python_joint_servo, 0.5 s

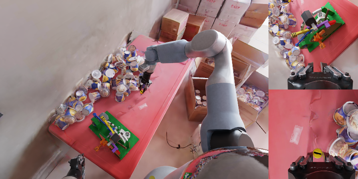R joints -115 -34 41 70 53 12 -54, 462 -487 50, 5 26 -96, 98 -17 0, 26. L joints -86 -39 111 -133 -28 18 24, 411 53 238, 46 -45 -77, -54 54 -64, 21. Camera 149 61 906, 34 -50 -80, -82 -57 0
right.servo_j([-2.000, -0.596, 0.714, 1.227, 0.921, 0.209, -0.939])
right.gripper.move(0.026)
left.servo_j([-1.496, -0.688, 1.941, -2.328, -0.486, 0.308, 0.415])
left.gripper.move(0.021)

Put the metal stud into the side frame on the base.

right.servo_j([-1.884, -0.584, 0.685, 1.284, 0.908, 0.160, -0.986])
right.gripper.move(0.000)
